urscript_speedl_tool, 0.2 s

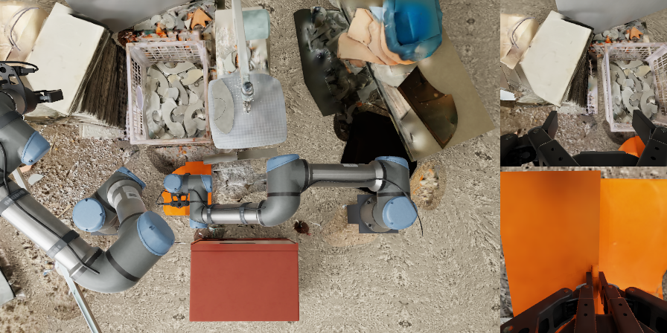R -288 1691 136, 1 100 0, -100 1 -3, 10. L -612 1027 377, -1 88 48, 100 -1 4, 88. Camera 1736, 1 99 14, 100 -2 0

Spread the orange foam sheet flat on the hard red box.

speedl(in_tool([0.000, 0.001, -0.001, 0.00, 0.00, 0.00]), a=5) # right
rq_move(255) # right
speedl(in_tool([0.000, 0.000, 0.000, 0.00, 0.00, 0.00]), a=5) # left
rq_move(0) # left
